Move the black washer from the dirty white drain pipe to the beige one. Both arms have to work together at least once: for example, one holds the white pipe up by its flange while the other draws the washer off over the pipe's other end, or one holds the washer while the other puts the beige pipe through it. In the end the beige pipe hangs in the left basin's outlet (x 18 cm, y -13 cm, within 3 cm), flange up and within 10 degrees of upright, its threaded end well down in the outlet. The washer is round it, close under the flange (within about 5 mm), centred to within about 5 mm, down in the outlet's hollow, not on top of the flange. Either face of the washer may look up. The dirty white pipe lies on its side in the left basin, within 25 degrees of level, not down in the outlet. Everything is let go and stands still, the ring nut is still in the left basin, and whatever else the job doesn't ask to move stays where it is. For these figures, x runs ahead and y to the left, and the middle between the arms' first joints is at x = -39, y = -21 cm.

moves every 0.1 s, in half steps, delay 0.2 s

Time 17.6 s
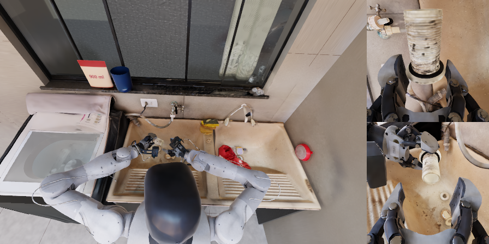C550 R476720390415515551551500586077e602708325 L457726406559531574485595473060e367681307

R480500509505498507500 L507472490529504522490
R482502510502498505500 L508476492528504518490
R485504506502498504500 L506480493524502516490
R487502506 L506484493519502514490
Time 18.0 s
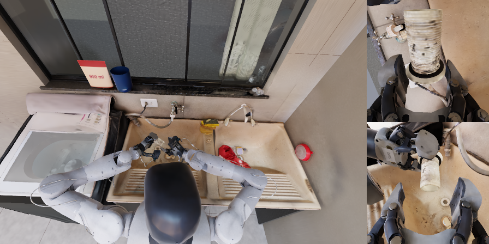C550 R473719391414510550550499587077e599709328 L459721404558523579470595494060e366681307

R493504503 L505490496510502507490
R495502502501500502500 L502492499507500506490
R493502505 L503488497512502508490
R491502504501500502500 L505486496515502509490
